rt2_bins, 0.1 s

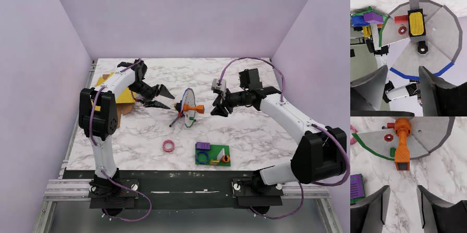R 311 -128 161, 23 77 -60, 96 -28 0, 45. L 341 70 160, -19 -73 -66, 92 -36 14, 50. Camera -107 49 848, 48 -1 -88, -1 -100 0

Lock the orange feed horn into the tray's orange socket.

0 128 128 128 128 128 128 121 132 126 121 128 128 129 107
